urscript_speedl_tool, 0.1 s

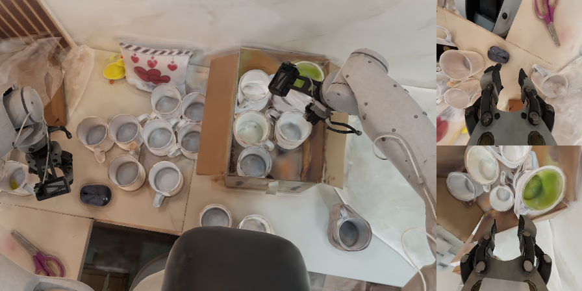R 215 999 291, -13 99 9, 51 -1 86, 45. L -380 1086 139, 13 88 -46, -95 -2 -30, 33. Camera 1228, 0 98 20, 100 0 0

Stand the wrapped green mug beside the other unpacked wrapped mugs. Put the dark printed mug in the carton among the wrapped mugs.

speedl(in_tool([0.065, 0.056, 0.023, -0.06, 0.10, 0.15]), a=5) # right
rq_move(158) # right
speedl(in_tool([-0.073, 0.116, -0.023, -0.08, 0.08, 0.10]), a=5) # left
rq_move(188) # left
